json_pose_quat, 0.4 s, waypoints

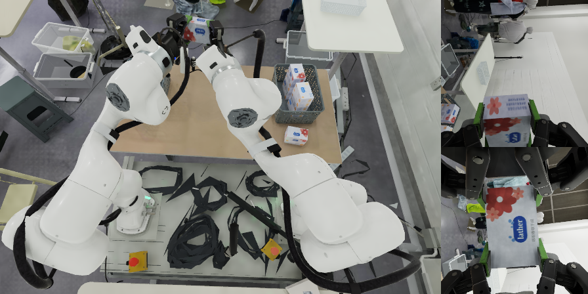R 394 32 567, 95 29 -11, 14 -9 99, 55. L 406 98 569, 91 -38 -17, 14 -9 99, 55. Camera -221 -24 1069, 42 2 -91, 4 -100 0
{"right": {"position": [0.394, 0.032, 0.567], "rotation": [0.362, 0.480, 0.569, 0.560], "gripper": 0.055}, "left": {"position": [0.406, 0.098, 0.569], "rotation": [0.531, 0.642, 0.414, 0.368], "gripper": 0.055}}

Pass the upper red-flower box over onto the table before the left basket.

{"right": {"position": [0.393, 0.032, 0.566], "rotation": [0.361, 0.480, 0.570, 0.560], "gripper": 0.082}, "left": {"gripper": 0.015}}
